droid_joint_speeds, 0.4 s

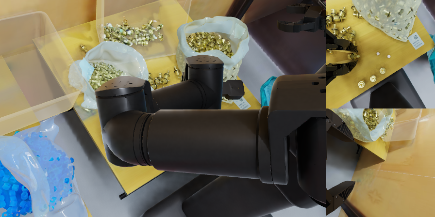R joints 17 -10 -39 -110 10 26 63, 376 -450 192, 77 29 -56, 36 -93 1, 94. L joints -51 32 -103 -113 -9 50 -40, 256 -3 49, 0 -27 -96, -86 49 -13, 19. Camera 51 522 884, 26 -46 -85, -56 -79 25

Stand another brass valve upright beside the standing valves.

[0.00, 0.00, 0.00, 0.00, 0.00, 0.00, 0.00, 0.00, 0.50, 0.48, 0.43, -0.14, 0.40, -0.32, 0.51, 0.94]
